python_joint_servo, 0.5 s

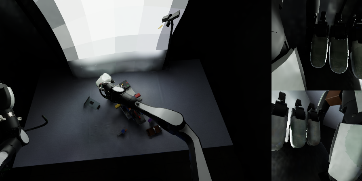R joints -11 -119 112 -53 -23 -21, 564 129 106, -25 45 -86, -89 -46 1, 22, tips 51 98 65, 57 53 70, 21 75 0, 32 74 -16, 44 72 -32. L joints 72 -21 60 120 65 41, 417 550 521, 4 79 61, 99 6 -13, 47, tips 36 -110 69, 39 -40 77, 15 -76 5, 31 -74 -7, 46 -73 -20. Camera 135 9 953, 45 -5 -89, -11 -99 0
right.servo_j([-0.190, -2.078, 1.954, -0.924, -0.408, -0.371])
right.gripper.move(0.022)
right.move_thumb(0.051, 0.098, 0.065)
right.move_index(0.057, 0.053, 0.070)
right.move_middle(0.021, 0.075, 0.000)
right.move_ring(0.032, 0.074, -0.016)
right.move_little(0.044, 0.072, -0.032)
left.servo_j([1.255, -0.364, 1.048, 2.088, 1.127, 0.712])
left.gripper.move(0.047)
left.move_thumb(0.036, -0.110, 0.069)
left.move_index(0.039, -0.040, 0.077)
left.move_middle(0.015, -0.076, 0.005)
left.move_ring(0.031, -0.074, -0.007)
left.move_little(0.046, -0.073, -0.020)

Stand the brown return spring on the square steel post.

right.servo_j([-0.196, -2.086, 1.966, -0.933, -0.405, -0.356])
right.gripper.move(0.000)
right.move_index(0.057, 0.052, 0.071)
left.gripper.move(0.053)
left.move_thumb(0.036, -0.109, 0.069)
left.move_index(0.039, -0.041, 0.077)
left.move_middle(0.016, -0.076, 0.005)
